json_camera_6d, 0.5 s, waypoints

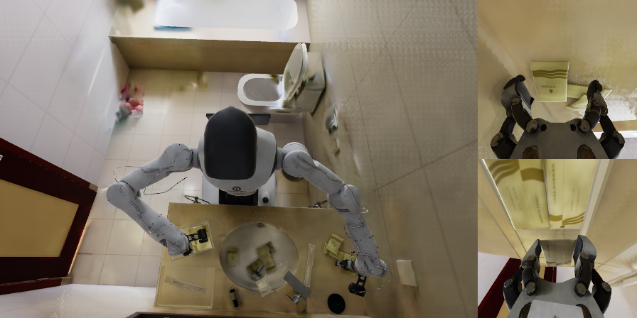R -274 465 1253, 3 38 92, 27 88 -38, 66. L 571 569 1222, 0 44 90, -96 -24 12, 108. Camera 1372, 0 -39 -92
{"right": {"position": [-0.274, 0.465, 1.253], "rotation": [0.962, -0.263, 0.074, 0.271, 0.885, -0.379], "gripper": 0.066}, "left": {"position": [0.571, 0.569, 1.222], "rotation": [-0.271, 0.863, -0.425, -0.962, -0.243, 0.121], "gripper": 0.108}}

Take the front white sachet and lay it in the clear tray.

{"right": {"position": [-0.275, 0.469, 1.263], "rotation": [0.962, -0.262, 0.073, 0.270, 0.887, -0.375], "gripper": 0.049}, "left": {"position": [0.573, 0.575, 1.232], "rotation": [-0.271, 0.872, -0.408, -0.963, -0.249, 0.108], "gripper": 0.109}}
